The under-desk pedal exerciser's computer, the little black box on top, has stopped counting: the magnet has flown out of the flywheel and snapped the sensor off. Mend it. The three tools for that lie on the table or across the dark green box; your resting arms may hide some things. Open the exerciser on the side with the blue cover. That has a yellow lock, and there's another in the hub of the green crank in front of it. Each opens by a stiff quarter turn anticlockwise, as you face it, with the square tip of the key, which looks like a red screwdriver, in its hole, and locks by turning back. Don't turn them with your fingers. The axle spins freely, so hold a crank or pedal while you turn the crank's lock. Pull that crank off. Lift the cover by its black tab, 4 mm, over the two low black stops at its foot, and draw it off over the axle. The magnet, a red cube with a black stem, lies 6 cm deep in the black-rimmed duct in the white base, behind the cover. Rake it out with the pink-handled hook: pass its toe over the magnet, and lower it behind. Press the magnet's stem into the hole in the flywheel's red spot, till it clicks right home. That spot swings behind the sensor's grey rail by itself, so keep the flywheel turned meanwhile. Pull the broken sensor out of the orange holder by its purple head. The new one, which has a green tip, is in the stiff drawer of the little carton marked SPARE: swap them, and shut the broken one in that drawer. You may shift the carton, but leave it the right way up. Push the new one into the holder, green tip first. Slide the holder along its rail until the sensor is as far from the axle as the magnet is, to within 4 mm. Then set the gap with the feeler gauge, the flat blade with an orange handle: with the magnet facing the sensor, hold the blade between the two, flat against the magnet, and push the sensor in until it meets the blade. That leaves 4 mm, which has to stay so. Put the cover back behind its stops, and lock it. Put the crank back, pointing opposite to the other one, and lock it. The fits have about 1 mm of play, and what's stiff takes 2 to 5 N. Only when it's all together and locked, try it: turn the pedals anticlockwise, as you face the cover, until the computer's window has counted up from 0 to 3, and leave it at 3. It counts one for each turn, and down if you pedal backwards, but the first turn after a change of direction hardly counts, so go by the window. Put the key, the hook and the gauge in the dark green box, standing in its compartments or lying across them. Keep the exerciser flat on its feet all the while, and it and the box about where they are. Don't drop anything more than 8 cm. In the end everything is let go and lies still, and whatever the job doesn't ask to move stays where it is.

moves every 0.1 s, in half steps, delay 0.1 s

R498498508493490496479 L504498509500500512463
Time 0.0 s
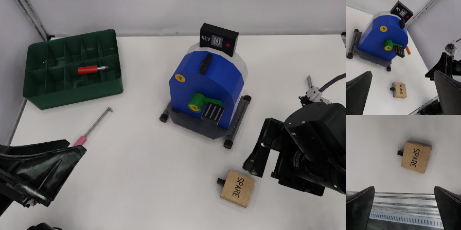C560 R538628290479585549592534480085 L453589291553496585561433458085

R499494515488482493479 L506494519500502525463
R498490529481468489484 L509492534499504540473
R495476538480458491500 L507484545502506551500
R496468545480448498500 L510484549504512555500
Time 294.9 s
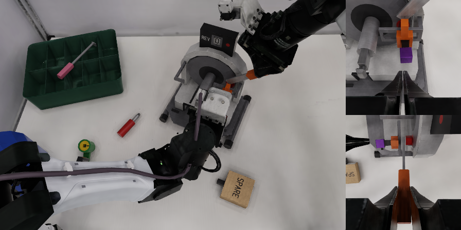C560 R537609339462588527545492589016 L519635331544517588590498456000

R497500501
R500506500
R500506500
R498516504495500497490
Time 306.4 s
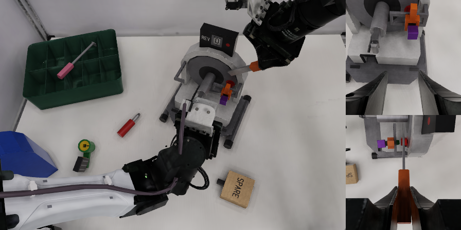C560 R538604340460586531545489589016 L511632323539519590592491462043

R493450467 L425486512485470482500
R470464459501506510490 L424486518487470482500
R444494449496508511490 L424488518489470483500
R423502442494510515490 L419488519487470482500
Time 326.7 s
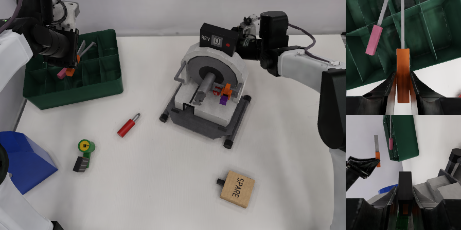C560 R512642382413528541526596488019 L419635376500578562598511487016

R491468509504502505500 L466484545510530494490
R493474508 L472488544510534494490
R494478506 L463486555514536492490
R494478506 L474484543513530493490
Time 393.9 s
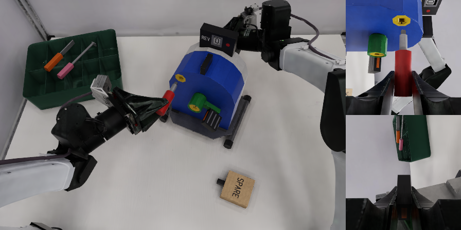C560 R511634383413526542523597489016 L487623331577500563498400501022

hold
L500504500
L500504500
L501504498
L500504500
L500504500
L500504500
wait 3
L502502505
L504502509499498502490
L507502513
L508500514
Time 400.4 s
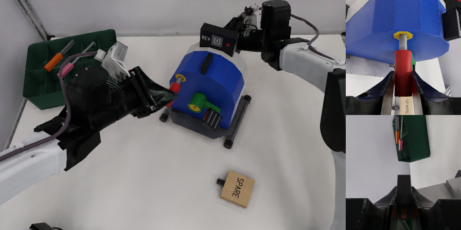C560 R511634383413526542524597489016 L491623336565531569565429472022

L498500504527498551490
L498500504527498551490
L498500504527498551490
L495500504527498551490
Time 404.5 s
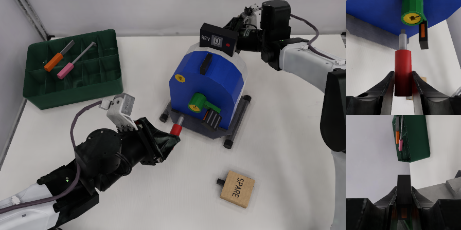C560 R511634383413526543524597489016 L492636314563529572564428473022

L514496474473510437490
L514492487476508444490
L514488496479508450490
L512482495484506462490
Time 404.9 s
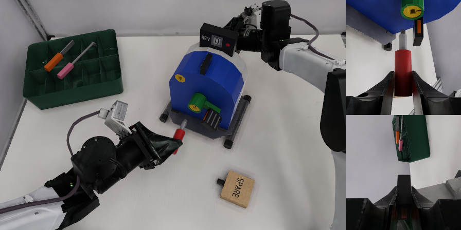C560 R511634383413526543524597489016 L494638314569523569547414482022

L508480498488506464490
L505484498487506466490
L502492496488506473490
L501498498485504473490
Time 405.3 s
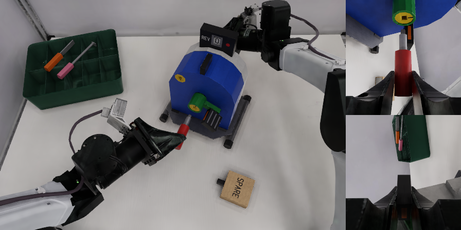C560 R511634383413526543524597489016 L496637316572517568536408485022

L502494496487506470490
L500496496488506473490
L497500494488504480490
L496492486493504485490
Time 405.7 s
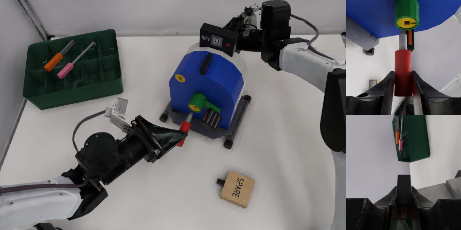C560 R511634383413526543524597489016 L496637318573514567528405489022

L495488484495504488490
L495494484494506490490
L494496485495506493490
L494496485495504493490
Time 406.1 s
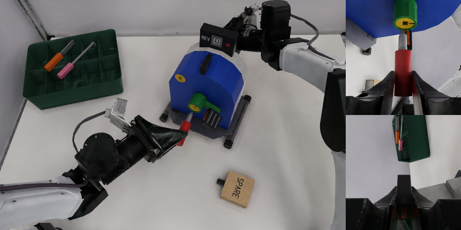C560 R511634383413526543524597489016 L497637317574513566525404490022

L495494493498502495490
L497494496
L498496499
hold
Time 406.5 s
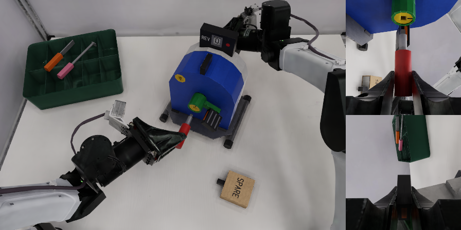C560 R511634383413526543524597489016 L496635316575511565522403490022

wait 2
L501502507
L504502514503500504490
L505502512
L507500515
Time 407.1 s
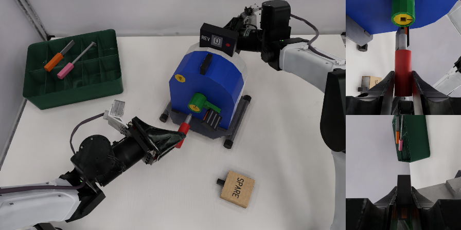C560 R511634383413526543524597489016 L495636316575511565522403491022

L513500518503500506490
L513498518504500505490
L511498517504500505490
L508502514503500506490
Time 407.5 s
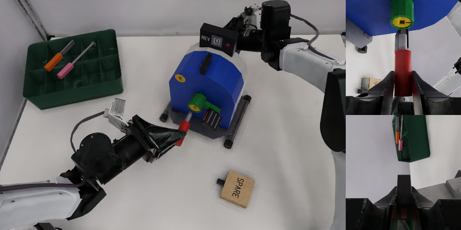C560 R511634383413526543524597489016 L496635317575511565522403490022

L508504514503500506490
L508502514503500506490
L508502514503500506490
L508502514503500506490
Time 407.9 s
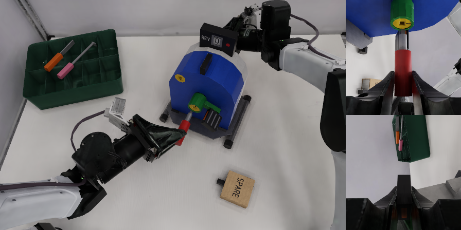C560 R511634383413526543524597489016 L496635317575511566523403490022

L508504514503500506490
L508506511502500505490
L505508507
L503508504
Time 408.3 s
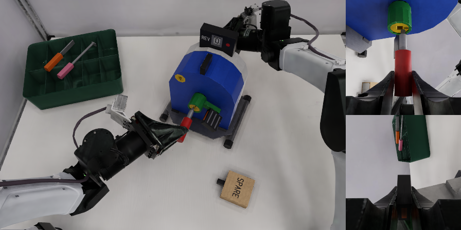C560 R511634383413526543524597489016 L497635319575511566524404488022

L501504503
L501500503
L501500503
L500498504
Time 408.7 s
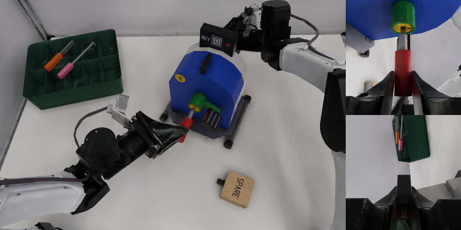C560 R511634383413526543524596489016 L497636319575512565525404489022

L500498504502500501490
hold
L502500501
L502500501
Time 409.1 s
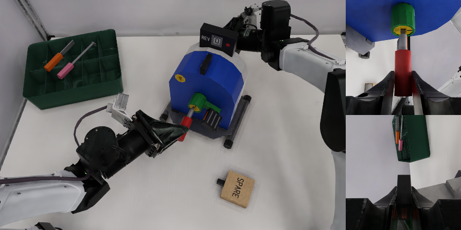C560 R511634383413526543524596489016 L497636320574512566526404488022

L504500502
hold
L502498501
L502496501
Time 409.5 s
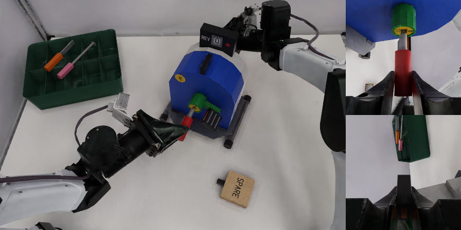C560 R511634383413526543524596489016 L498636320574512566526404488022

L503498504
L504498509
L506498510
L505498512
L503496511
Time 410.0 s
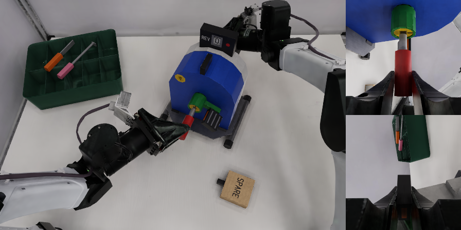C560 R511634383413526543524596489016 L499636321575512565526404488022

L502498513
L501498510
L501496507
L501496507
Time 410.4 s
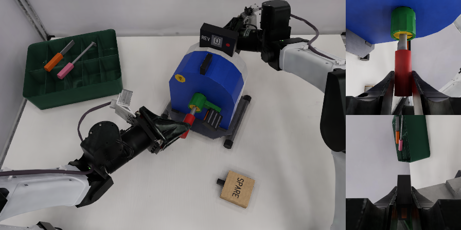C560 R511634383413526543524596489016 L499636322575512564526404488022

L501496507
L501496507
L501496507
L501496507
L501496507
L500500500500500500490
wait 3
L501500503506498510490
L503500504512496520490
L501500503517496532490
L501498503521496541490
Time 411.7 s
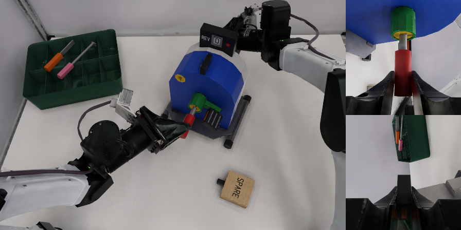C560 R511634383413526543524596489016 L499636322575514564531406485022

L500498504524494547490
L499500506524494552490
L500500504526494553490
L500500504526494553490
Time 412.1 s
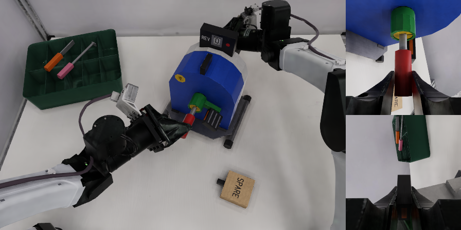C560 R511634383413526543524596489016 L499636322571524567551417476022

L499500506528494554490
L499500506528494554490
L497500505528494554490
L497500505528494554490
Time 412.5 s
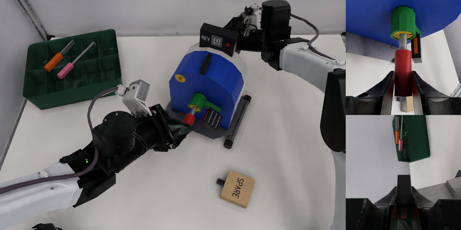C560 R511634383413526543524596489016 L499635322563532571569436467022

L497498505527496551490
L497498505527496551490
L497498505527496551490
L497500505527496551490
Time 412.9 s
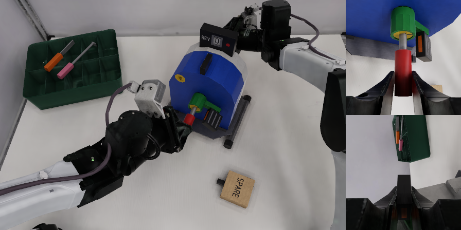C560 R511634383413526543524596489016 L500635322554538575582459461022

L497500505527496551490
L497500505528496549490
L497498505528496549490
L497498505528496549490
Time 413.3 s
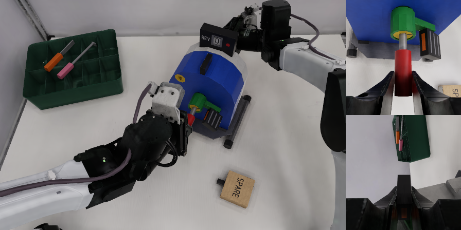C560 R511634383413526543524596489016 L500635322544541580590485458022

L497498505527496551490
L497498505526496548490
L498498504526498548490
L498496504526498548490
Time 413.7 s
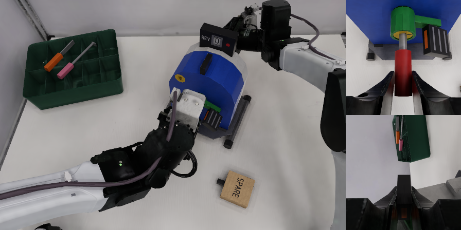C560 R511634383413526543524596489016 L500635321534541585590513458022

L499496502526498548490
L498496504526498548490
L499496502523498545490
L499494502521498541490
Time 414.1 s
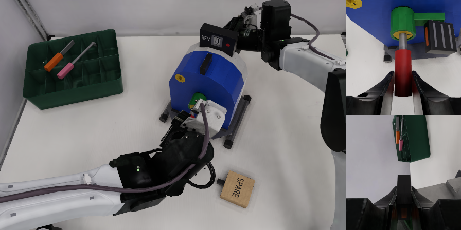C560 R511634383413526543524596489016 L500636321524537590583539461022

L499494502515498527490
L499494502510498515490
L499494502506500506490
L501496503
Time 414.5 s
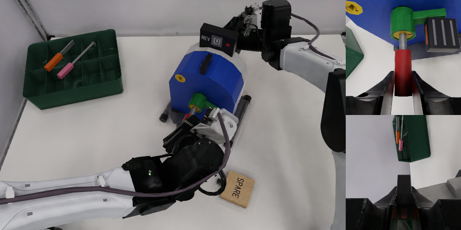C560 R511633383413526543524597489016 L500635321520535591578551463022

L499496502499498490490
L499496502494498478490
R498504499 L500496500490498469490
L498496499485500460490
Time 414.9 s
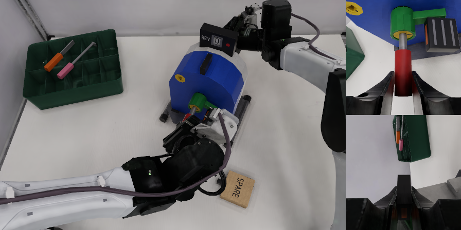C560 R511633383413526543524597489016 L500635321521536591579549463022

L490496485486500463490
L484498471489500466490
L468500446489498471490
L451500427488498473490
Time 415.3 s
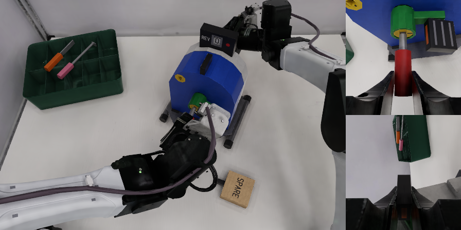C560 R511633383413526543524597489016 L499635320526538589584537460022

L452500437488496480490
L434512471487494495490
L420526509485490510490
L400542529481488522490
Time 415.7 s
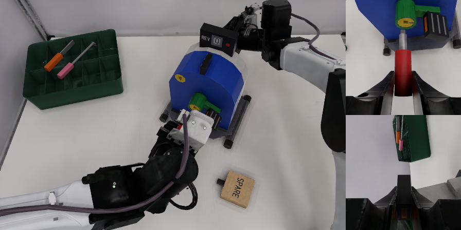C560 R511633383413526543524597489016 L494631315529537588587527459022

L414540519484492521490
L420536513481498522490
L419536510479502522490
L405536519477502526490
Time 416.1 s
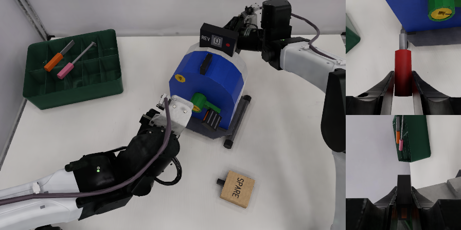C560 R511633383413526543524597489016 L483633321522544587588531463022

L421532511480502521490
L431530510477508522490
L434530512473512520490
L432526520472512519490
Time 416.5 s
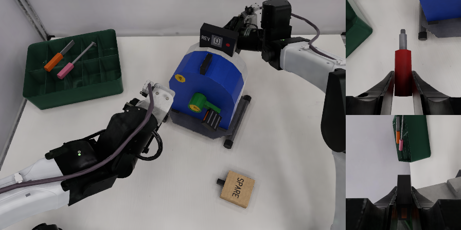C560 R511633383413526543524597489016 L471636327516553583585535461022

L433514532472514514490
L446506536470522509490
L461508529474524506490
L466514534471528503490
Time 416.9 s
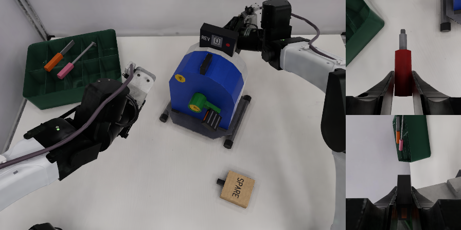C560 R511633383413526543524597489016 L459635336513562578583535458022

L474516536470534500490
L477512538472534496490
L477506547477534492490
L482506545482538488490
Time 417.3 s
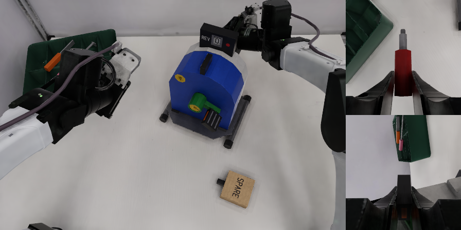C560 R511633383413526543524597489016 L452635346520569570579531447022

L484504550484540484490
L493506530486534488490
L494506528488534484490
L495504529490536481490
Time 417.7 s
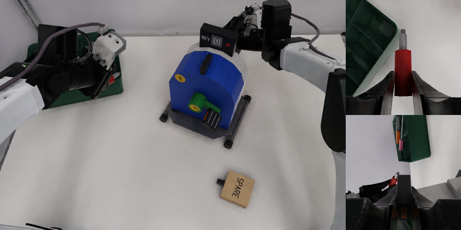C560 R511633383413526543524597489016 L447634356530570564574526437022

L487502545492538477490
L484506533493530480490
L487510527495532479490
L492510523496536477490
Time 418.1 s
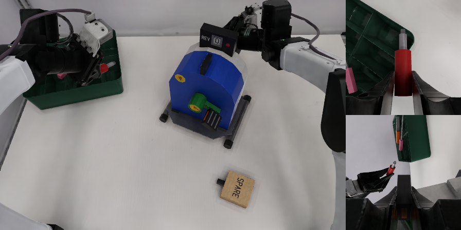C560 R511633383413526543524597489016 L440635366541568561568521430022

L483508539498538474490
L486506526497528476490
L483514518498530474490
L489516508499532472490
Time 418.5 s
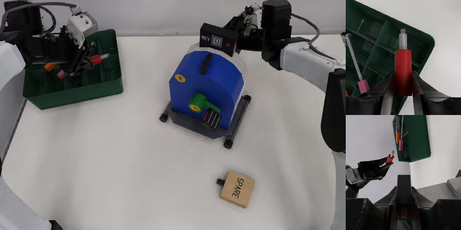C560 R511633383413526543524597489016 L433636375551564558563518424022

L485512515500532470490
L479516514499528472490
L489516499498526474490
L502510488497526476490
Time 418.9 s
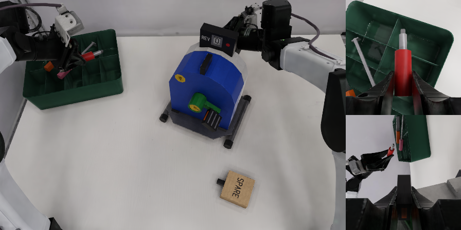C560 R511633383413526543524597489016 L426639382561558555557517419022

L511508481497524476490
L511504481495520477490
L512506479494516478490
L512506477494514478490
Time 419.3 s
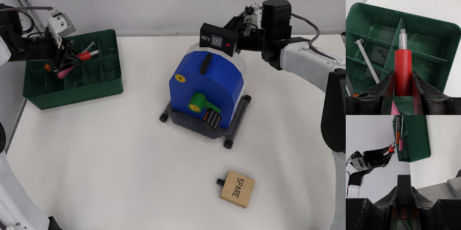C560 R511633383413526543524597489016 L423640383566554552552517416022

L512506477492514477490
L512506479492514477490
L512504479491512479490
L516502475490510481490
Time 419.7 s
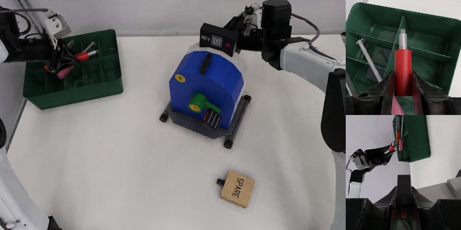C560 R511633383413526543524597489016 L421642385569552551549517415022

L523500471489508483490
L526496473491508484490
L526496473491508484490
L526496473491508484490
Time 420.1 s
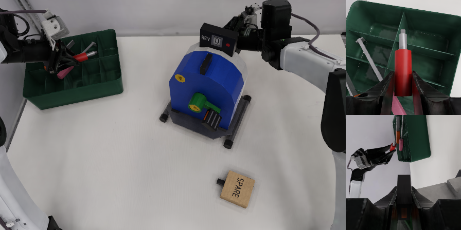C560 R511633383413526543524597489016 L421642384570551550549516414022

L524496477491506484490
L519496483493504487490
L511498488496502491490
L507500492496500495490
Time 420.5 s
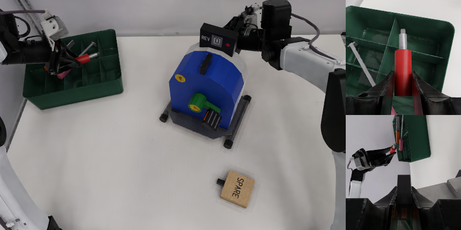C560 R511633383413526543524597489016 L423641382574548546547511412022

L503502495
L500504496
L499504497
hold
